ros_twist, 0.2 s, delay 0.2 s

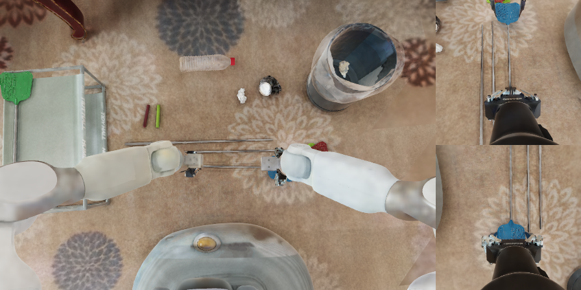R 359 -267 37, 1 -1 -100, 100 -6 1, 91. L 377 14 26, -3 -33 -94, -100 6 1, 5. Camera 309 -32 1063, 14 -2 -99, -4 -100 1

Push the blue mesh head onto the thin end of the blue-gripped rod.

right_twist: {linear: {x: 0.009, y: 0.079, z: -0.007}, angular: {x: 0.00, y: 0.00, z: 0.02}}
right_gripper: {position: 0.051}
left_twist: {linear: {x: 0.000, y: 0.000, z: 0.000}, angular: {x: 0.00, y: 0.00, z: 0.00}}
left_gripper: {position: 0.000}
